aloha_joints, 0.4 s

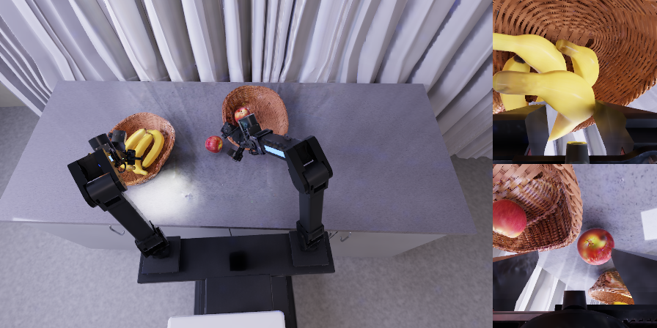R joints 28 107 63 -7 -4 -33, 407 -23 121, 51 38 -77, -80 53 -28, 83. L joints 30 105 53 -1 9 33, 384 444 96, 58 17 -79, 2 98 22, 41. Camera -199 -49 1052, 47 0 -88, -5 -100 -2
[0.516, 1.839, 0.922, -0.023, 0.161, 0.568, 0.48, 0.481, 1.874, 1.107, -0.127, -0.074, -0.583, 0.99]

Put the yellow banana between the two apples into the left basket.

[0.583, 1.967, 0.992, 0.051, 0.093, 0.504, 0.00, 0.517, 2.008, 1.240, -0.173, -0.121, -0.682, 1.00]
